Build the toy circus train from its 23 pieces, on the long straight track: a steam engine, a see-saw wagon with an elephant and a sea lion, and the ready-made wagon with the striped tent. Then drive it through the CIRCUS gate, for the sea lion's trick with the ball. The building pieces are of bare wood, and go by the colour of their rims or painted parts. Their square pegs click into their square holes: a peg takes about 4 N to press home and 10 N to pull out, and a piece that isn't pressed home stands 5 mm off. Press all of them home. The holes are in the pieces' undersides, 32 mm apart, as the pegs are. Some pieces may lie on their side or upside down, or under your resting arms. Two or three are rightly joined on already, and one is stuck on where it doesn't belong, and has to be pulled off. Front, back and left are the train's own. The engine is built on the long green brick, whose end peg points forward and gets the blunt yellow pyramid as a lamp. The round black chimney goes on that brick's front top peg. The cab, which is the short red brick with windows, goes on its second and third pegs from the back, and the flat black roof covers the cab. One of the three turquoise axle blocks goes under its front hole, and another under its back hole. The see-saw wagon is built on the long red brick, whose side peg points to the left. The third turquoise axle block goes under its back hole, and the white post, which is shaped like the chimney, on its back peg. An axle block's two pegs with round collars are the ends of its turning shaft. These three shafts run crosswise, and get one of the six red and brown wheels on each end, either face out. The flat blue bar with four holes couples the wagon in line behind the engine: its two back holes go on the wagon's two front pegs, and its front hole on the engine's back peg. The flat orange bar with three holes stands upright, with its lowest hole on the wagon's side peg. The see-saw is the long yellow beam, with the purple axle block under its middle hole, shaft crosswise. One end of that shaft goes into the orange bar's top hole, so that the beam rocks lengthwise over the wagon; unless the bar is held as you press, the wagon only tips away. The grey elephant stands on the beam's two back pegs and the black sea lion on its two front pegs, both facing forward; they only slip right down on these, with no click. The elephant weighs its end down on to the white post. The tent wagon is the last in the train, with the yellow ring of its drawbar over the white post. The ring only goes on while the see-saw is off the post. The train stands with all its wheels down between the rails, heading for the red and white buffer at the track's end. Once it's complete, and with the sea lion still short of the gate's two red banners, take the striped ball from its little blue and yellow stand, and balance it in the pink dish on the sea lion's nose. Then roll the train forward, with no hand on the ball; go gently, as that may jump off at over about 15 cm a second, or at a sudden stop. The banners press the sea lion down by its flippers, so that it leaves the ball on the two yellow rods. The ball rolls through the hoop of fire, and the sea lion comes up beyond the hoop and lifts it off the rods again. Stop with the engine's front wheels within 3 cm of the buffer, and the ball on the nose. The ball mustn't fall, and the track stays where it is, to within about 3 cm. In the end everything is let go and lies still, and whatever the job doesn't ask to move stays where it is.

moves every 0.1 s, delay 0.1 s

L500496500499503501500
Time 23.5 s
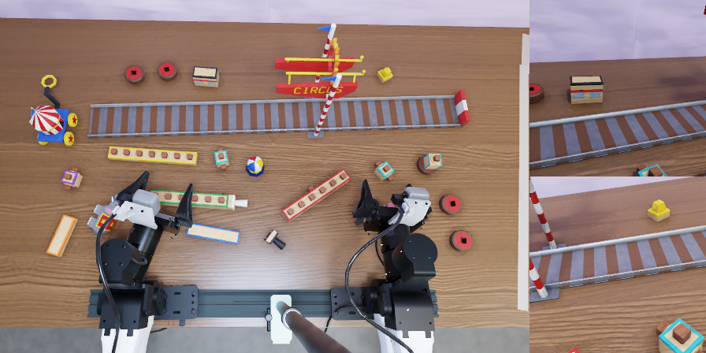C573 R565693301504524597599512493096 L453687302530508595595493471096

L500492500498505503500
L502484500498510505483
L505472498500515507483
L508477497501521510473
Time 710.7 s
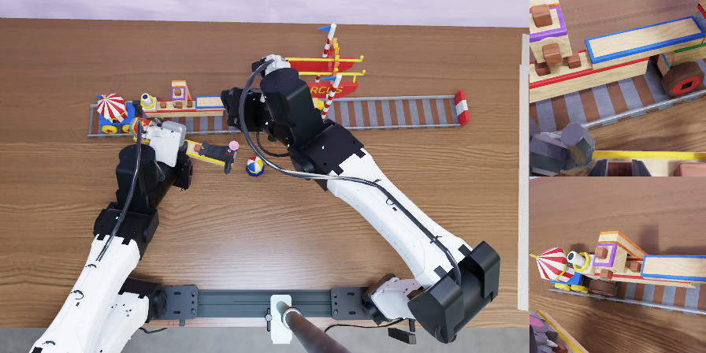C573 R487663336446554564581554523070 L458690324524555580596498472013

R490489505504499503500 L488457539512491499490
R491489505504500503500 L488457538512491499490
R492490504504500503500 L489457540511490499490
R494493502503500502500 L487455548510489499490
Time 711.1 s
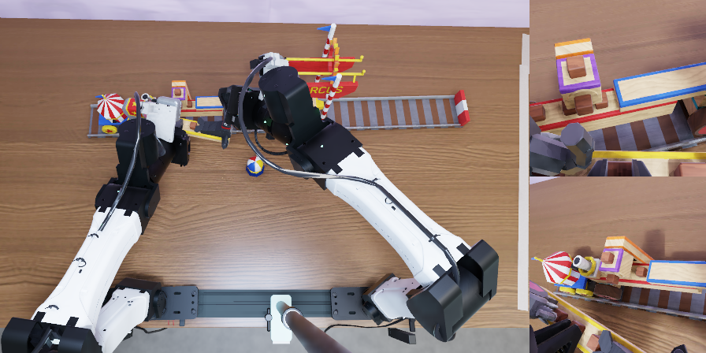C573 R486662337444552565580555524070 L455686335518554582598499480013

R498497502 L488459538510491499490
L487460537510491499490
L487462539509490500490
L487461546509490500490
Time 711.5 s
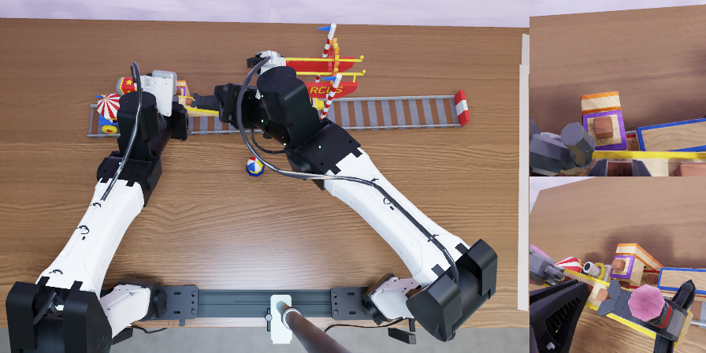C573 R485660337443550566579556526070 L453682347511553584599500487013

L488465534508492500490
L490480524508491500490
L493491518507491500490
L495493517507492500490
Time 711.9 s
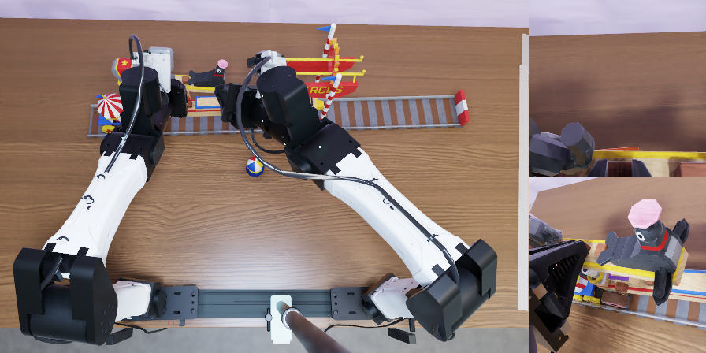C573 R485660338444550566579556525070 L451680357504552585600501495013

L498493512508494499490
L502487506509496499490
L503486504510497499490
L503489502509498499490
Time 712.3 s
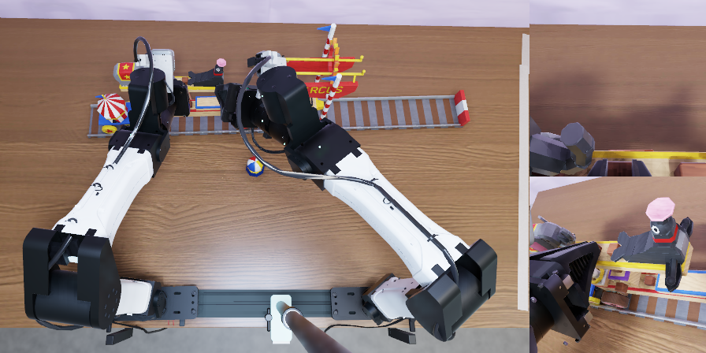C573 R485660338444550566579556525070 L450685358499553585600501500013

L502489502508498499490
L501486503508498500490
L501486504508499500490
L502487504507499500490
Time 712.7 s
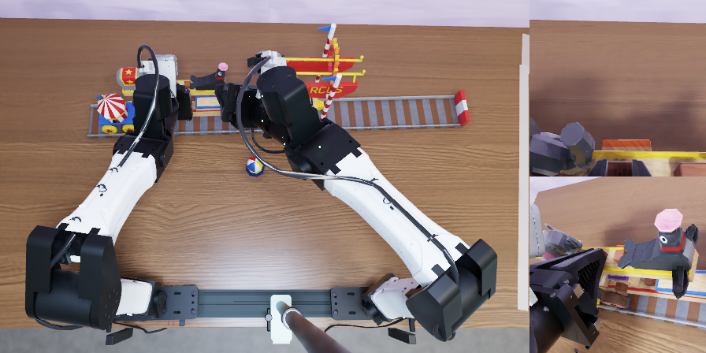C573 R485660338444550566579556525070 L451688358499552586600501501013

L502490503507499500490
L502490503506499500490
L501488503506499500490
L500487503506499500490
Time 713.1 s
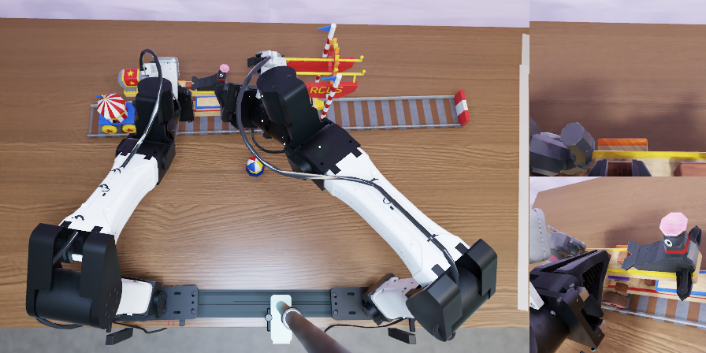C573 R485660338444550566579556525070 L451689357499551586600501501013

L500487503506499500490
L500487503505499500490
L500488502505499500490
L500489502504500499490
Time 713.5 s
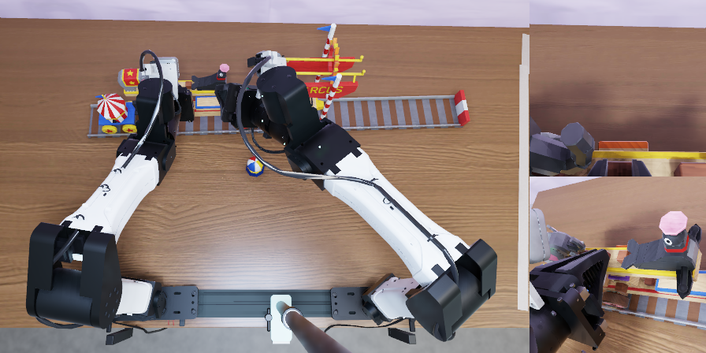C573 R485660338444550566579556525070 L451688358498549587600501502013

L500490502503500499490
L500492501
L500493500
L500493500
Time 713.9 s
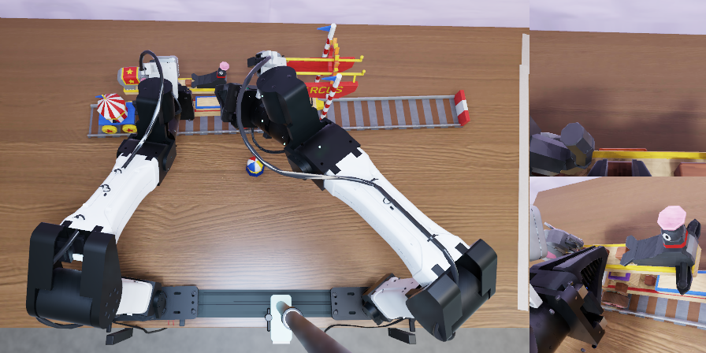C573 R485660338444550566579556525070 L451687358498548588600501502013

L500493500
L500494500
L500494500
L500496500
L500498500
hold
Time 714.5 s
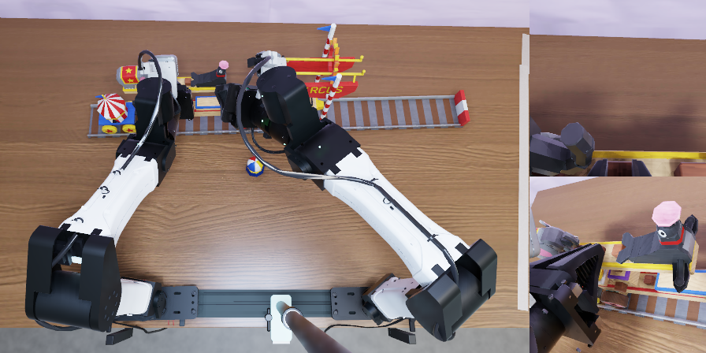C573 R485660338444550566579556525070 L451686358498547588600500502013

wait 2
L501496501
L502493502
L502489503
L502487503
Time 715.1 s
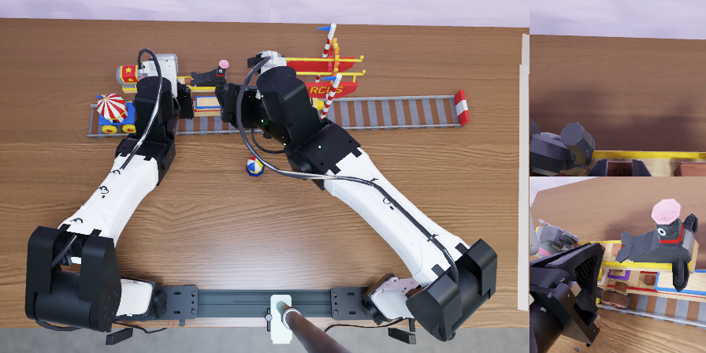C573 R485660338444550566579556525070 L451685358498547588600500502013

L503493501500500502490
L504501499
L505507497499500504490
L505510497498500505490
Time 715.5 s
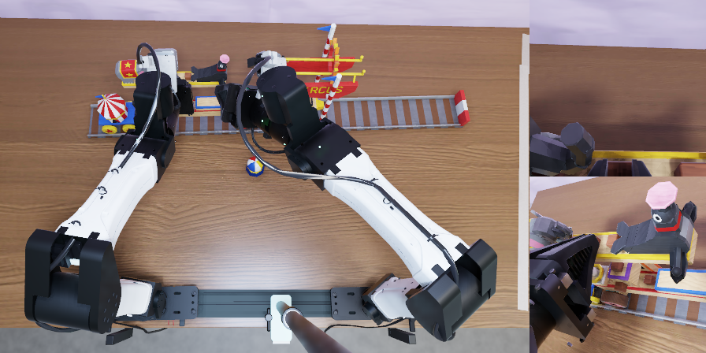C573 R485660338444550566579556525070 L452682359498546589600500502013

L504513497498500505490
L502515496498500506490
L500515497498499505490
L499515497498499504490
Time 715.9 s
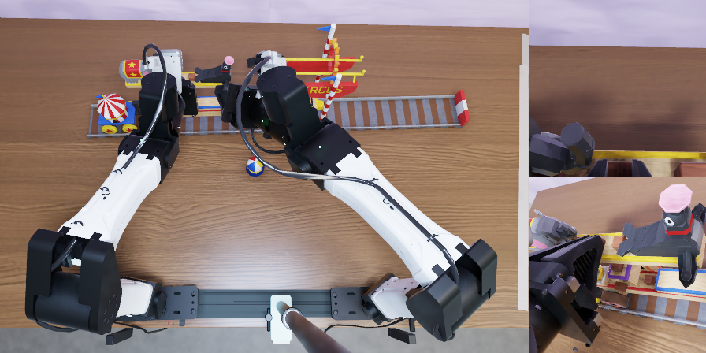C573 R485660338444550566579556525070 L454682359498546589600502501013

L499513498498499504490
L499513498498499504490
L499513498498500503490
L499513498498500503490
